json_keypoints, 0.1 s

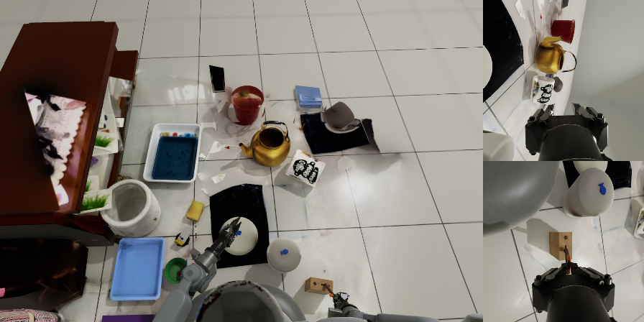R 142 -371 265, 38 -6 -92, 91 -17 38, 5. L 443 -3 314, 77 -60 -21, 32 8 95, 36. Camera 66 -1 1542, 48 -2 -88, -4 -100 0
{"right": {"points": [96.6, -363.6, 376.1, 130.9, -368.4, 260.5, 153.4, -372.7, 270.0]}, "left": {"points": [350.9, 68.7, 338.8, 452.3, -1.2, 340.3, 434.7, -5.6, 287.5]}}

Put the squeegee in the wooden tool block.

{"right": {"points": [99.5, -363.4, 372.2, 136.1, -368.7, 257.6, 154.2, -372.1, 265.3]}, "left": {"points": [351.0, 68.7, 338.9, 452.5, -1.2, 340.6, 434.7, -5.6, 287.4]}}
